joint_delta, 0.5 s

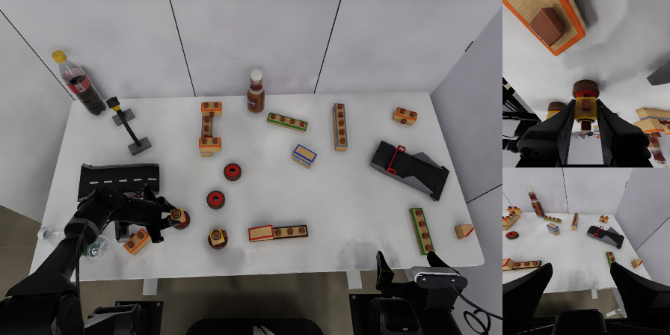R joints -2 -1 -29 -2 64 -1, 103 -313 182, 87 -5 -50, -4 -100 3, 100. L joints 4 80 -40 -37 52 -80, 244 216 49, 13 -47 -87, 96 26 0, 31. Camera 2 13 852, 43 -1 -90, -2 -100 0

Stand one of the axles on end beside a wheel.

L501510490507502497489
